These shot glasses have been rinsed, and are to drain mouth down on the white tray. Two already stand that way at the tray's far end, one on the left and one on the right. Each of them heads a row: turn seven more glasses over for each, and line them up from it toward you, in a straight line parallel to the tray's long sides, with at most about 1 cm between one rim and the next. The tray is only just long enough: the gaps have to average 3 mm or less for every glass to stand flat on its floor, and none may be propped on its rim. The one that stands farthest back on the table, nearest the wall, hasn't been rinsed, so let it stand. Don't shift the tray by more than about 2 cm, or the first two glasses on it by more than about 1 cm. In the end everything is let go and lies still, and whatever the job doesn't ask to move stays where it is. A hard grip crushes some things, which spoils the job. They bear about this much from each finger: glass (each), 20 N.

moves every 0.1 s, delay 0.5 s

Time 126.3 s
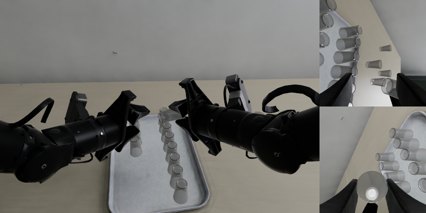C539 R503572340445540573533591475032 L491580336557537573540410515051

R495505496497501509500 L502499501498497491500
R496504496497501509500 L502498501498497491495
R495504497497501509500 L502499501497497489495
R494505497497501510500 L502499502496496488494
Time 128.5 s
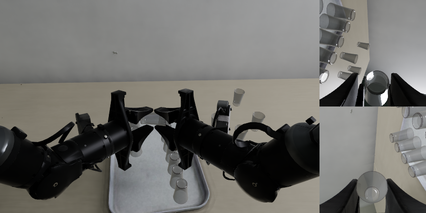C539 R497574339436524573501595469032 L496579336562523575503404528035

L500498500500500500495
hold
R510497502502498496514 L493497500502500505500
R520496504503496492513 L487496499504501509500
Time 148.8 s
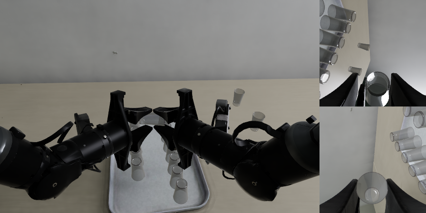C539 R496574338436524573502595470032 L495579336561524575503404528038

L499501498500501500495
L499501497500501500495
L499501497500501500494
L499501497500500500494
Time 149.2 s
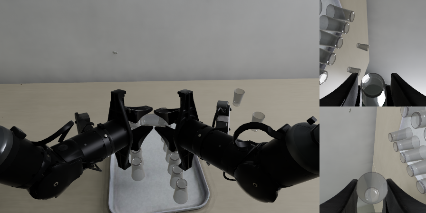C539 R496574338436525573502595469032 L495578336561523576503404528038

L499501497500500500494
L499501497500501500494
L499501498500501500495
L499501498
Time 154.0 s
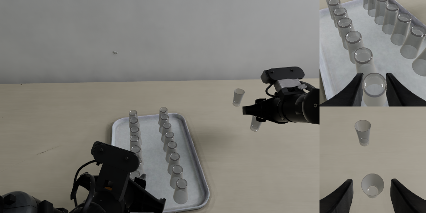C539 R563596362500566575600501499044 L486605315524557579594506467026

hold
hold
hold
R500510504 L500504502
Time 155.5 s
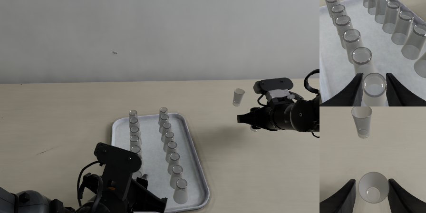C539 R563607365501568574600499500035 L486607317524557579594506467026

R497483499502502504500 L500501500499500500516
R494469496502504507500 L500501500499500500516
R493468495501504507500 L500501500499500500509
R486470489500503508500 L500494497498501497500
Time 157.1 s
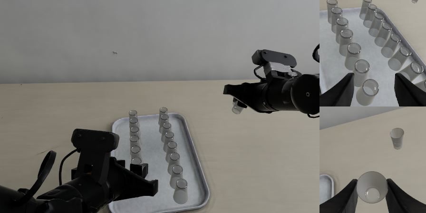C539 R543582358486563576595531492032 L485594315538555575593478470051

R467496478496502516500 L495487516494494484500
R477498483497501512500 L498489512496495488500
R476497485498501513500 L500488513496495487500
R474496484497502517500 L501488516495494485500
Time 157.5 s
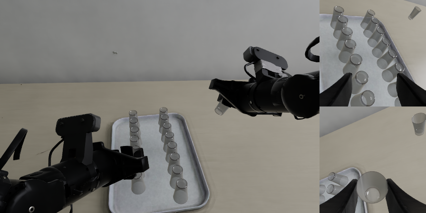C539 R531577353477563575588545489032 L484588319541552575589461478051

R469496483497502520500 L502489520494493481500
R468496482497501521500 L504491521493493480500
R471498484497501521500 L507495519493494480500
R473499485497501521500 L509495518494494479500
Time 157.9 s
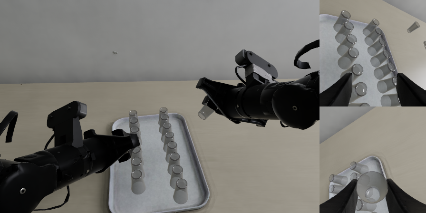C539 R523576348470561573580558485032 L482585323543551575584448486051

R474501487497501521500 L511495516494494478500
R476504488496501520500 L513494515495494477500
R478506489496501520500 L514494511495495476500
R479506490495502521500 L514494509495495476500
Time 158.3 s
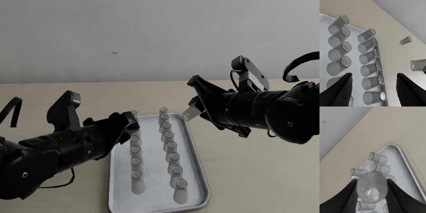C539 R513573344458555573564574481032 L484582330547547575572430499051

R481506491495502521500 L514494506494496475500
R484505493495502520500 L513494505495496477500
R490504495496502514500 L509494504497497483500
R492504496497502512500 L508494503498498485500
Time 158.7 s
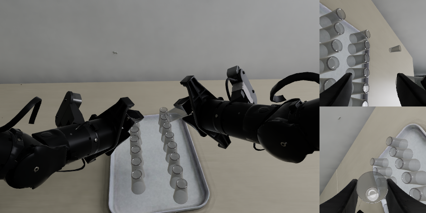C539 R505572341447545572545587479032 L488582334552542575553416511051

R493505496497502511500 L508495502498498486500
R493506496497502511500 L508495501498498486500
R496506496497502508500 L506495501499498490500
R496505497497502508500 L506495501499498490495
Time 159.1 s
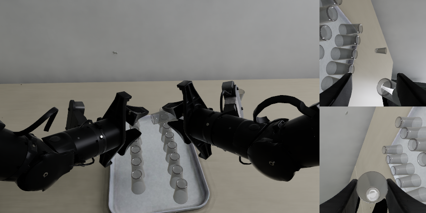C539 R500572339440535572525594475032 L491581336557535575530407520051

R495505497497502509500 L507496500498498488495
R495506497497502510500 L508496500497498487494
R497505497498501507500 L506496500499499490494
R500504498498501503500 L504496500500499495494
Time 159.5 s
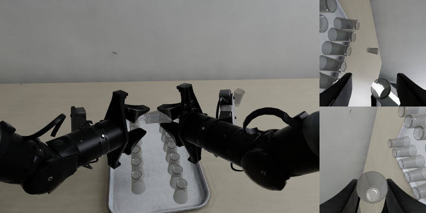C539 R498572339437529572513595472032 L493580336559529575516404525051

R502504498 L503496500501499498494
R502504498 L502497500501500499495
R502504497 L502497499
R502504498 L502497499
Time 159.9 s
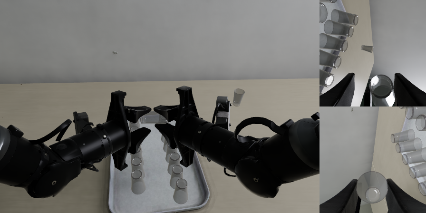C539 R496573339435524573503596471032 L495580336560526575505404529043

R502503498 L502498499
R501502499 L501498500
L500498501
L500498501
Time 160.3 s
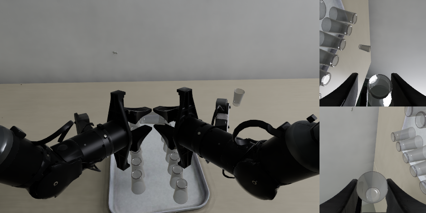C539 R496573339435524573502595470032 L495579337560525576504404528037

hold
hold
L499498499501500500495
L499498498501500500495
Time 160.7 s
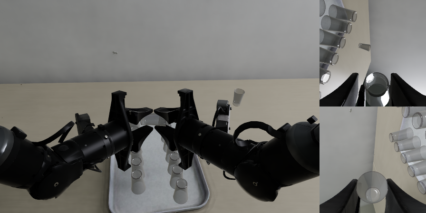C539 R496574339436525573502595469032 L495579336561524575504404528037

L499499498501500500494
L499500498500500500494
L499501498500500500494
L499501498500500500494
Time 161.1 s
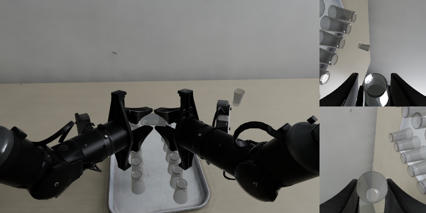C539 R496574339436525573502595469032 L495579336561524576503404528035

L499501498500500500495
hold
R513498500500502500513 L491498497501499505500
R525495499500505500513 L483496494503498510507
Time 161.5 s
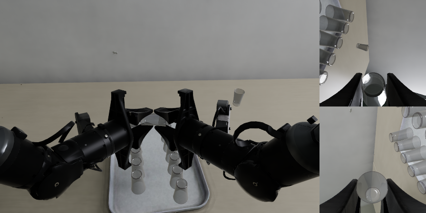C539 R496574339436524573502595470032 L495578336561523576503404527027

R537492499501508500507 L479497486504499514500
R542488500502509500500 L479500479504500517500
R532488501502507500500 L485503483502500514500
R531488500502507501500 L491506478503503515500
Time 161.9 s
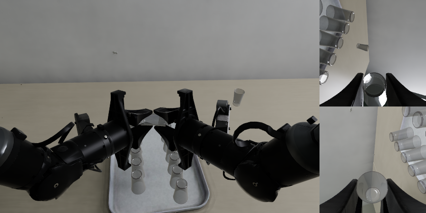C539 R497574338436525573502595469037 L495578336561523576504404526026

R534488498502508501500 L495508473503505518500
R537490496502509500500 L498511469504508521500
R537490496502510500500 L500514469505508522500
R533491497502509500500 L501517472505508523500
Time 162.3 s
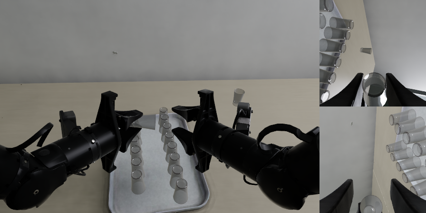C539 R509572337443526578500595468044 L489577331557527578518404520026

R530492497502509500500 L502518475505508523500
R526493497501508500500 L502519479505507523500
R523494497501508500500 L502520481505507523500
R516496499501505500500 L502521483505506523500
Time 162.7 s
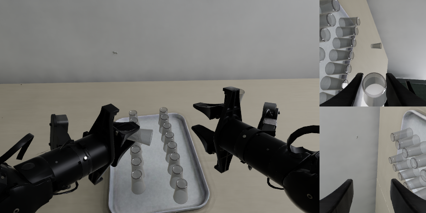C539 R520570336450526583497595469044 L488579321557533576538408511026

R509497500501503500500 L501522485504506524500
R505497501 L500524487504505524500
R502497501 L501525489504505524500
R502497500 L502523492505505524500
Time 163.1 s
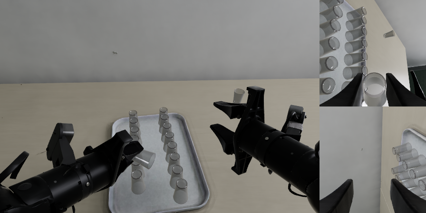C539 R529568334458525587493595470044 L489584314554540574560420500026

R502497500 L503521494506505524500
R501498500 L502519496506506523500
L502517497506505523500
L502515499507505522500
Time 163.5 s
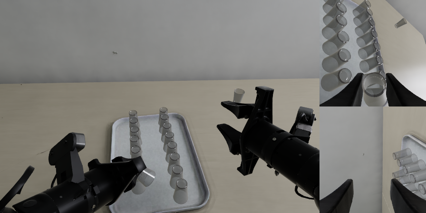C539 R531568334460525588492595470044 L489590309548547574578438490026

L502513500507505521500
L501509501505503515500
L501508501504503514500
L501509501504504515500
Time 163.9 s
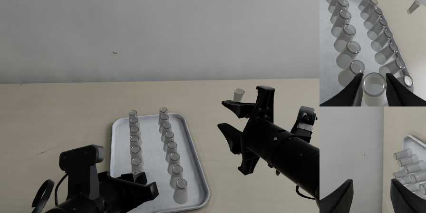C539 R531567334460524588492595470044 L488597307540553575590462480026

L502508500504503513500
L501508500504503514500
L501508501505504515500
L501507501503503511500
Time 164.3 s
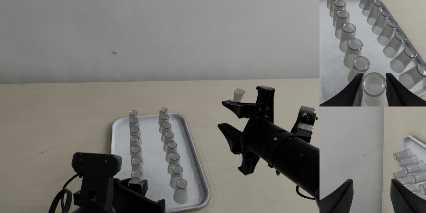C539 R531567334460524588492595470044 L488600308532555577595482473026

L502504501501502505500
L502502501
L503502500
L502502500
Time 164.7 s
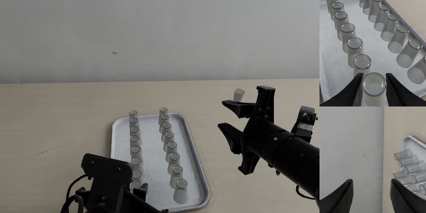C539 R531567334460524588492595471044 L487603308526556579595500468026

L502502501
L502502500
L502501500
hold
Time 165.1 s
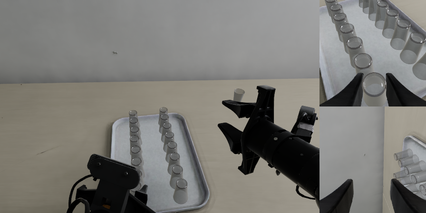C539 R531567334460524588492595471044 L487603308525556579594506466026

hold
hold
hold
L500506501499500501500
L500511502498500502500
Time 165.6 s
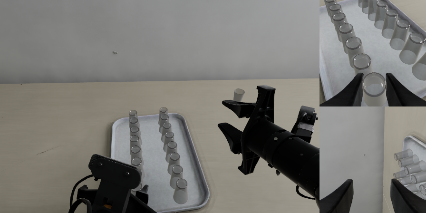C539 R531567334460524588492595471044 L487603308525556579594505466026

L500511502498500503500
L501509501
L501504501
L500502500
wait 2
